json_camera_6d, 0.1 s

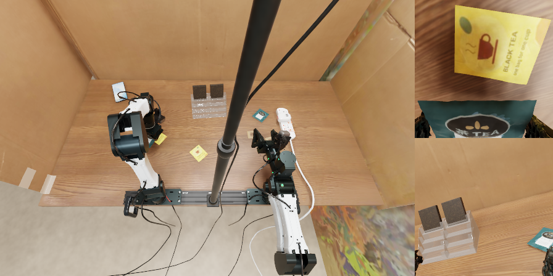R 251 -26 812, -16 -85 50, 92 5 38, 86. L -294 -14 953, -16 52 84, 87 48 -13, 67. Camera 899, 1 -48 -88
{"right": {"position": [0.251, -0.026, 0.812], "rotation": [0.350, -0.521, -0.779, 0.923, 0.052, 0.380], "gripper": 0.086}, "left": {"position": [-0.294, -0.014, 0.953], "rotation": [0.470, -0.704, 0.533, 0.868, 0.480, -0.131], "gripper": 0.067}}

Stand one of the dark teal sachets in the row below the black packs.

{"right": {"position": [0.251, -0.026, 0.812], "rotation": [0.349, -0.520, -0.780, 0.924, 0.052, 0.380], "gripper": 0.086}, "left": {"position": [-0.232, -0.074, 0.950], "rotation": [0.386, -0.867, 0.314, 0.911, 0.413, 0.020], "gripper": 0.063}}
